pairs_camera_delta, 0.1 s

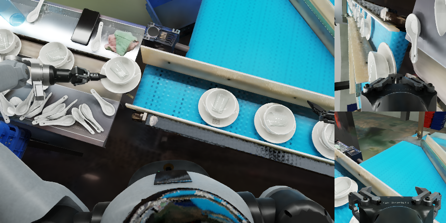R 470 -54 705, -34 -59 73, 91 -40 10, 102. L -244 -132 896, 88 -3 47, -43 34 84, 4. Camera 883, 0 -26 -97

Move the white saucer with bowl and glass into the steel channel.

L: position x=-76 y=-22 z=+4 rotation rx=-1.0 ry=-4.0 rz=-1.5 grip=-4
